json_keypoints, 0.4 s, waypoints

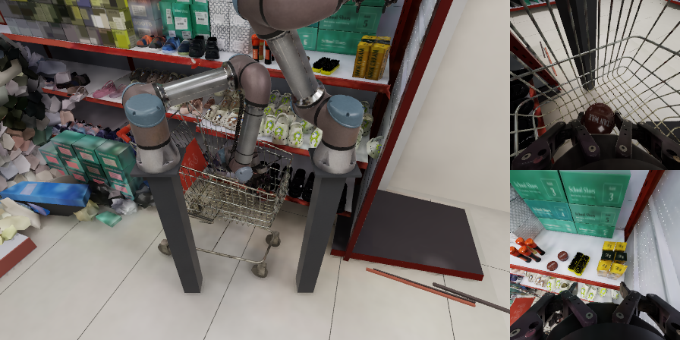R 378 -461 286, 49 -8 -87, -17 -99 0, 87. L 216 -72 -529, -37 -28 -89, -60 80 0, 66. Camera -799 -27 492, 77 0 -64, 0 -100 1
{"right": {"points": [318.6, -451.2, 390.3, 386.7, -408.5, 286.4, 368.3, -514.0, 286.2]}, "left": {"points": [260.9, -39.1, -422.7, 190.4, -37.9, -529.0, 242.5, -106.9, -529.2]}}

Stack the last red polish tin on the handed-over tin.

{"right": {"points": [318.7, -451.1, 390.4, 386.8, -408.2, 286.3, 368.2, -514.2, 286.2]}, "left": {"points": [247.1, -12.0, -226.0, 186.9, -30.2, -333.7, 240.0, -73.0, -334.6]}}
